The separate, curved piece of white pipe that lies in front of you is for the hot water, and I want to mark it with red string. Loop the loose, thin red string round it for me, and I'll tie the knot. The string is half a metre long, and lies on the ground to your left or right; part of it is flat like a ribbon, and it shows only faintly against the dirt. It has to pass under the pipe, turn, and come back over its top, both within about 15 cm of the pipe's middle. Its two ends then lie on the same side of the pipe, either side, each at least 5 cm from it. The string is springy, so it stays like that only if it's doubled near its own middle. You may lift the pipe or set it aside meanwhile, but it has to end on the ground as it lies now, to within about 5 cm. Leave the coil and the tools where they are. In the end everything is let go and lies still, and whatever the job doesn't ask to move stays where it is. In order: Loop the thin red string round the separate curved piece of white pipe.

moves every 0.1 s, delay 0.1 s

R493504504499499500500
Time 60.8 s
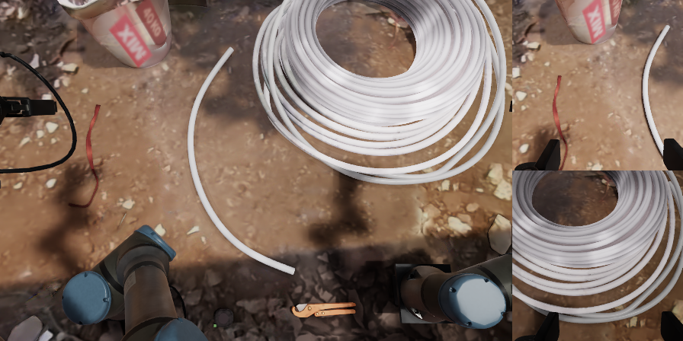C574 R637646327501587548600498500088 L388646329501588548600500498088

R475515514497496500500
R447532527494491500500
R418549533492486500500
R394564530490483499500
R378574518489482498500
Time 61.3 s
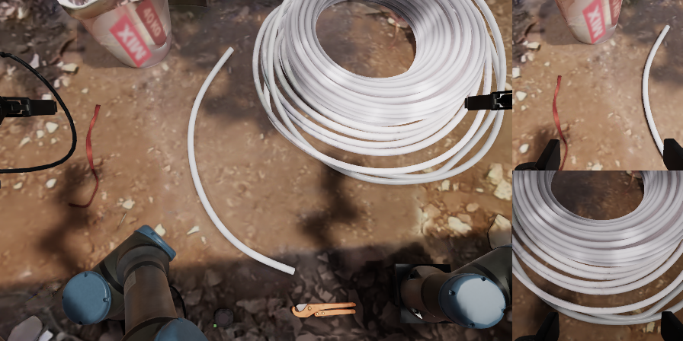C574 R612661337495591540599499515088 L388646329501588548600500498088

R372581503488481496500
R375582485489481495500
R387579471490482494500
R405570463492484494500
R429556464494488494500
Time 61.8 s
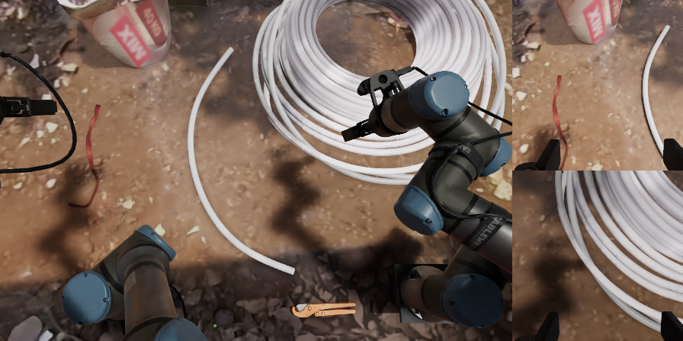C574 R559697331494597523590496543088 L388646329501588548600500498088

R457536474497492496500
R481516488499497498500
R496504498
hold
hold
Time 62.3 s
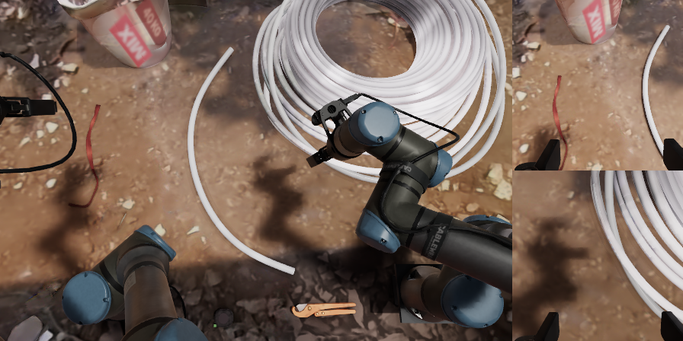C574 R548706324496598520587494549088 L388646329501588548600500498088

hold
R493503499500499500500
R473512494498497500500
R444527485496494500500
R417544474494491500500
R401560460494489499500
R394573445493488498500
R397583431492487497500
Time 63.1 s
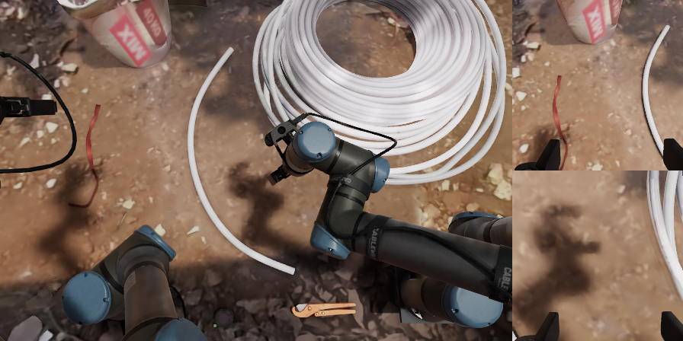C574 R513726311495599512580497560088 L388646329501588548600500498088

R407589422492487496500
R423588420493488496500
R440581424495490497500
R459566437496492497500
R476543458497495498500
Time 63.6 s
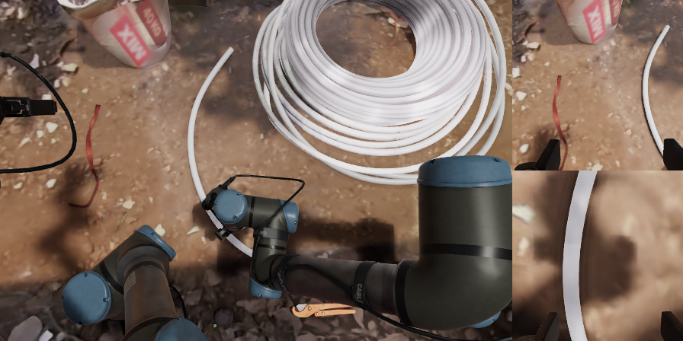C574 R481763277499600501568500573088 L388646329501588548600500498088

R490520480498498499500
R497505494
hold
hold
hold
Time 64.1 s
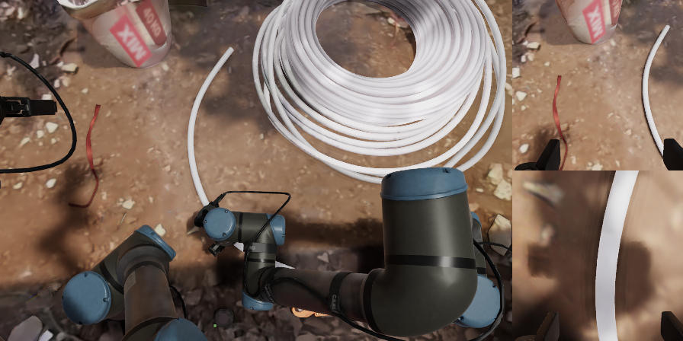C574 R478768272500600499567500575088 L388646329501588548600500498088

L497502502
L488507509498500500500
L475516520496501500500
L462527531493501501500
L453538539492502501500
L446551546490502501500
L441564549489503501500
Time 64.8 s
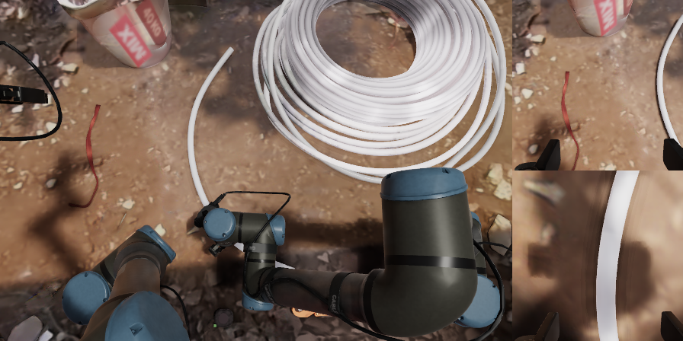C574 R478768272500600499567500575088 L372659342501592539600500496088

L439577551488503502500
L441588549487504502500
L445599546487504501500
L450606540487505501500
L457610533487505501500
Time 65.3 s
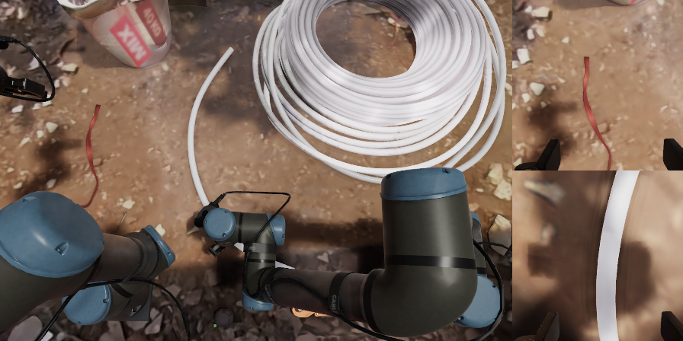C574 R478768272500600499567500575088 L346699363501598520600501490088

L465609526488505501500
L473604518489504501500
L480595511491504501500
L486581506492503501500
L492561503494503500500
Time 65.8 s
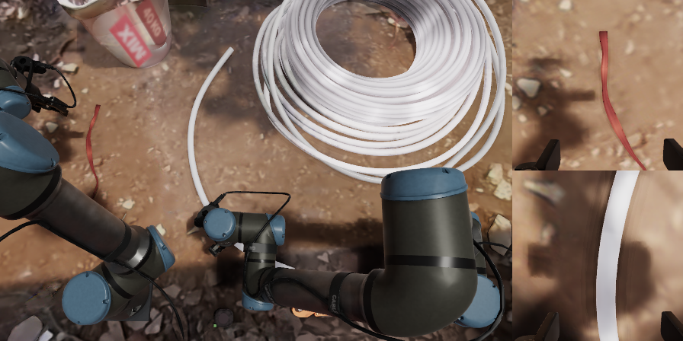C574 R478768272500600499567500575088 L334743371500600504599500483088

L495538502496501500500
L498517501
L499505501
hold
hold
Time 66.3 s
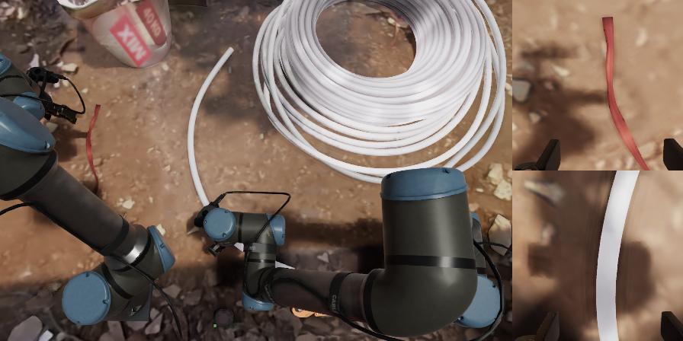C574 R478768272500600499567500575088 L333753372500600500598500482088

hold
L503515516500502500500
L513543544500505500500
L519557556500506500500
L514540536500504500500
L505514511
hold
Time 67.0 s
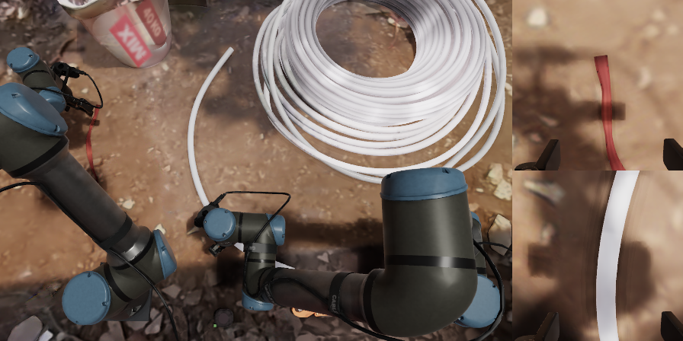C574 R478768272500600499567500575088 L337768386500600500597500477088

hold
hold
R500504500500500500460 L500505501499500500460
R500508500500500500460 L500511503499500499460
R500511500501500500460 L501516504499500498460
R500511500501500500476 L501516503500499498460
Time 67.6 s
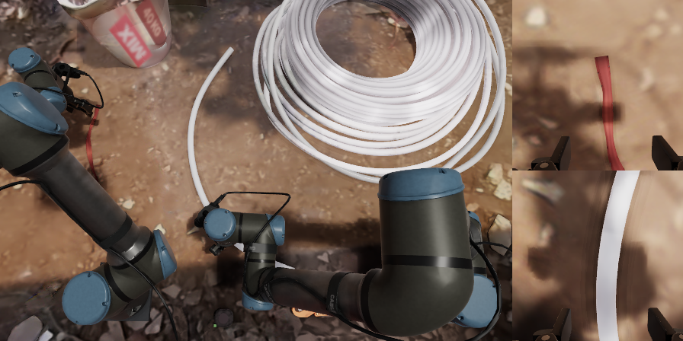C574 R478770272500600500567500575053 L337771387501600500597499477057

R500510500501500500493 L501515503500499498460
R500510500 L500514503500499499468
R500508500 L501513503500500499482
R500508501 L500511502
R500507501 L501510502500500499500
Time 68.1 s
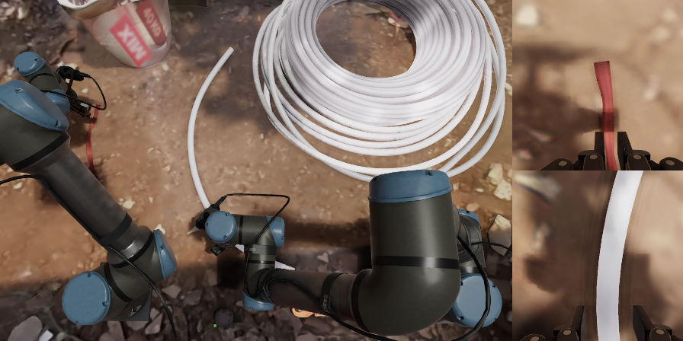C574 R478774272500600500567500575045 L338777388503600500597497478015

R500507501 L501509503
R500505500 L501509502499500498500
R500505500 L501508502
R500504501 L501507501
R500504501 L500506501
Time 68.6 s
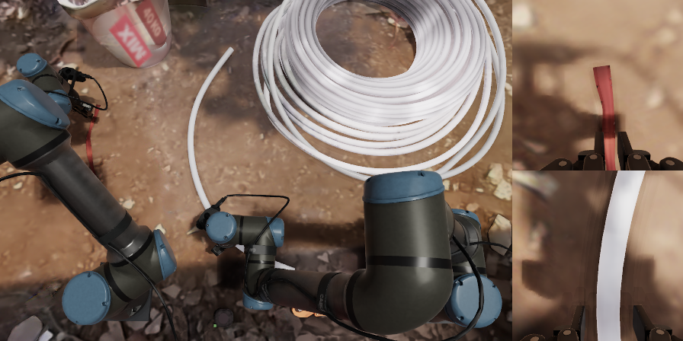C574 R478777272500600500567500575045 L338781389505600499597495478015

R500503501 L500505502
R500503501 L500505502
R500503501 L501505501
R500503501 L501505501
R500503501 L501504501
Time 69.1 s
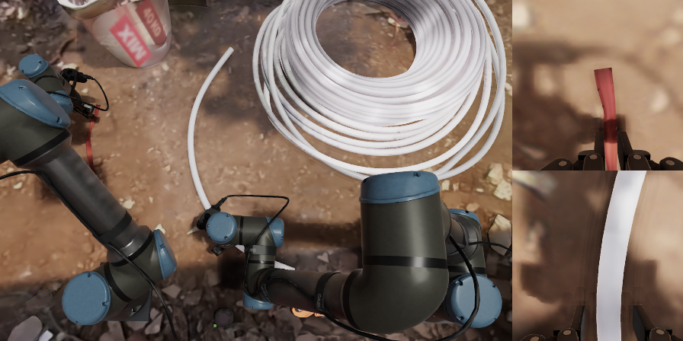C574 R478779272500600500567500575045 L338782390505600499597495478015

R500502501 L501504501500500499500
R500502501 L500503501
R500502501 L500504501
R500502501 L500504500
R500502500 L500504500
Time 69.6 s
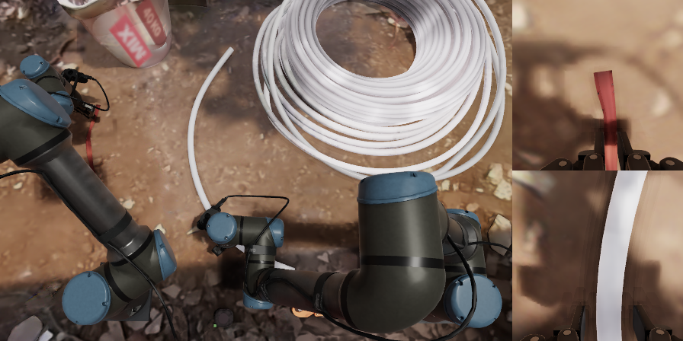C574 R478780272500600500567500575045 L338784390505600499597494478015

L500503500
R500502501 L500503500
R500502501 L501503501
R500502501 L501503501500500499500
R499502501 L501504501
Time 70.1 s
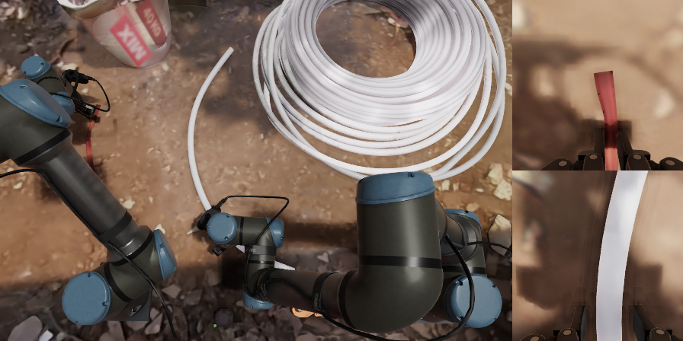C574 R478780272500600500567500575045 L338785391506600499597494478015

L500503500
L500502500
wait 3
L500502499
L501503499
L501503500
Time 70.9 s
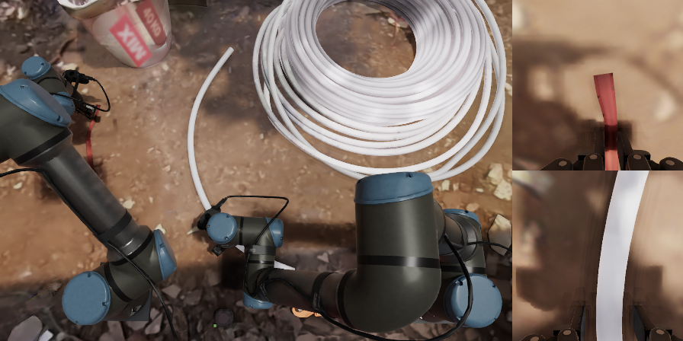C574 R478781272500600500567500575045 L338786391506600499597494478015

L501503500
L501503500
L501502500
L501502500
L500502500
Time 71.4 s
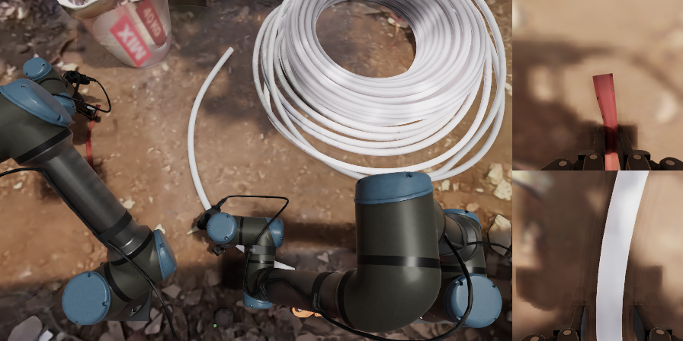C574 R478781272500600500567500575045 L338787391506600499597494478015

L500503500
L500502500
hold
L500501500
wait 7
L500499500
L500498499
L500497499
L500496499
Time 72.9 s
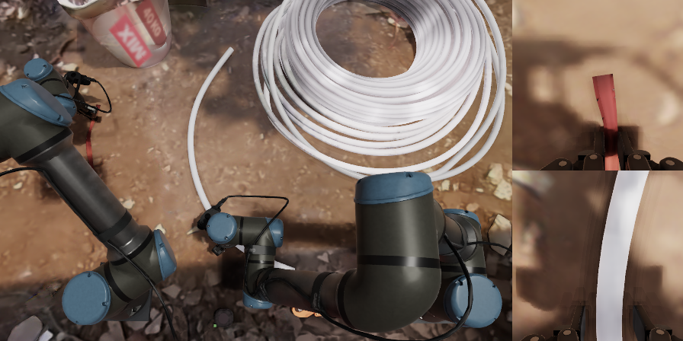C574 R478781272500600500567500575045 L338788391506600499597493478015

L499496500
L499497501
L499499501
hold
hold
hold
hold
hold
L500500500
hold
hold
hold
hold
hold
L500501500
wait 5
L500502500
hold
hold
hold
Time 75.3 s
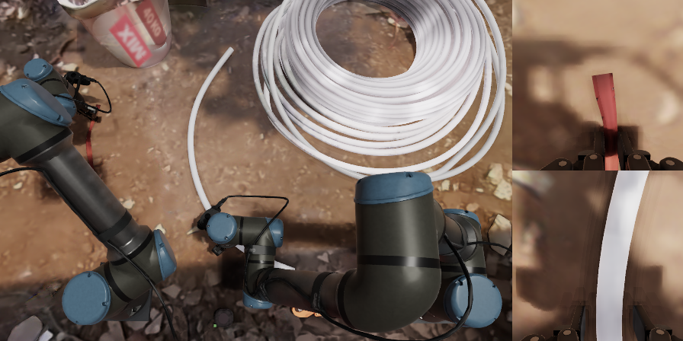C574 R478781272500600500567500575045 L338788391506600499597494478015

hold
hold
L500501500
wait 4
R500500500500501500460 L501501499500500500485
R500500500500501500460 L501501499500500500485
R500500500500501500460 L501501499500500500485
R500500500500500500473
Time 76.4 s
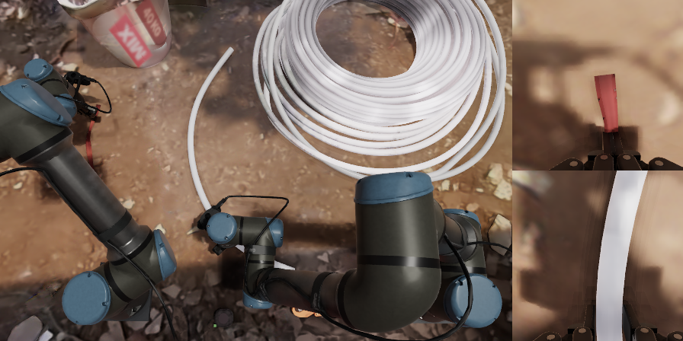C574 R478781272500600500567500574024 L338788391506600499597494478001

R500500500500500500476
R500500500500500500476
R500500500500500500476
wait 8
R500494500499500500490 L502494499
R500488500498500500490 L503488499
R500475500496500500490 L512475497
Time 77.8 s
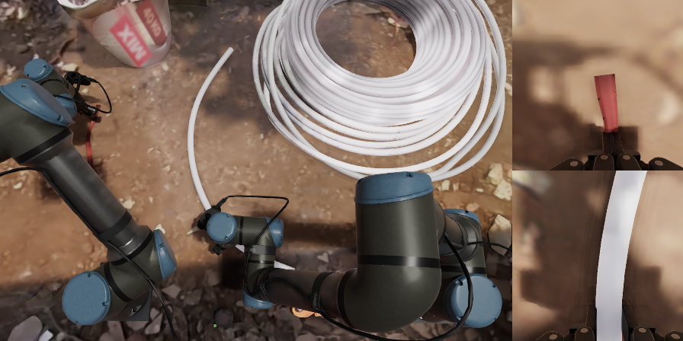C574 R478779272500600499567500574024 L339787390506600499597493478001

R499466501495500500490 L520465497
R499463501495500500490 L528462494
R499466501495500500490 L530466494
R499479500 L519479496
R499490500 L509489499
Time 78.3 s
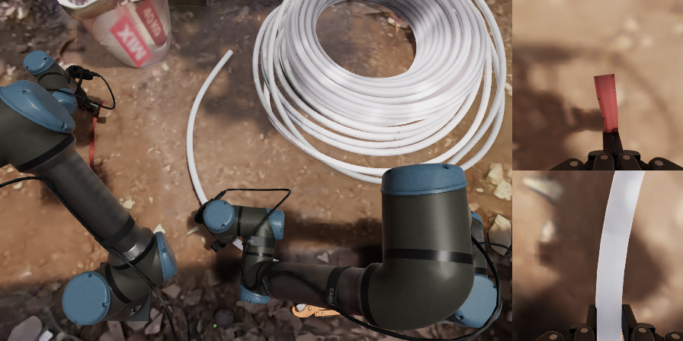C574 R478766273501600492567505574024 L350774388506600499597494478001

L499497501
L499498501
L499498501
L499498501
L499498501
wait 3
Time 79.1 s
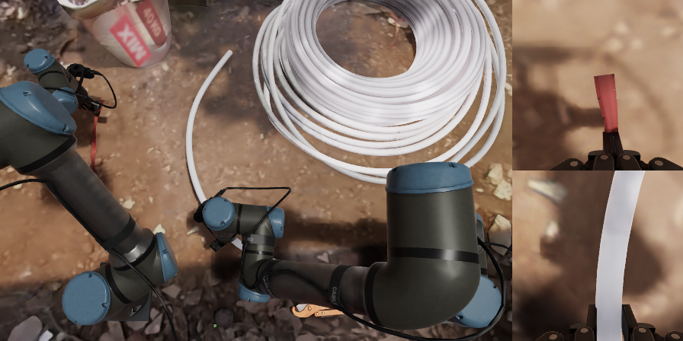C574 R478766272501600492567506574024 L349773388506600499597494478001

R508498504500499500490
R529495513500495500490
R559490525500491500490
R588487533500487500490
R609486534500485500490
R620489528499483500490
